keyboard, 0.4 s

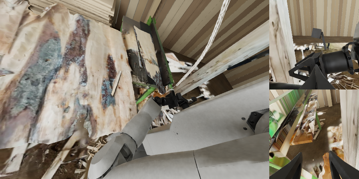R 650 546 376, -14 23 96, 96 28 8, 40. L 561 474 295, 98 -9 19, 19 4 -98, 0. Camera 885, 33 79 51, 92 -38 0

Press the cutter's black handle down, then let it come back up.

L> f6
